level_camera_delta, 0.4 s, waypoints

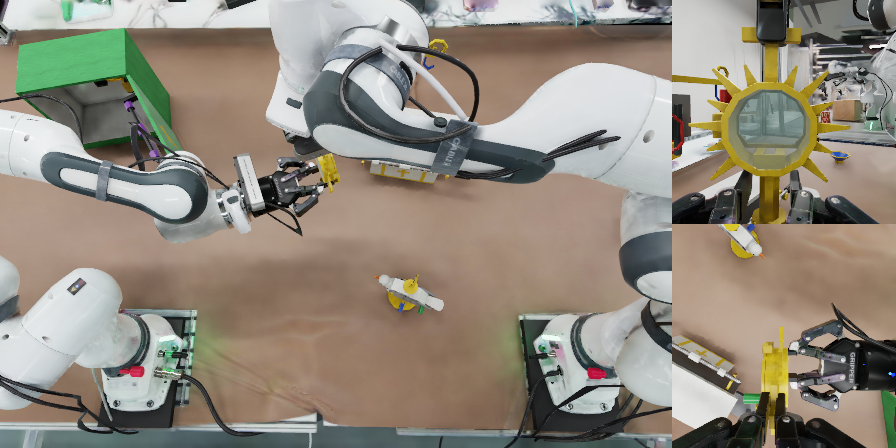R -41 647 370, 1 100 1, -94 1 -34, 6. L -40 775 369, 95 -2 33, 33 -1 -95, 32. Camera 1051, -2 95 32, 100 2 0

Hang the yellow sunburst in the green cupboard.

R500500500500500500494 L498505500501499502500
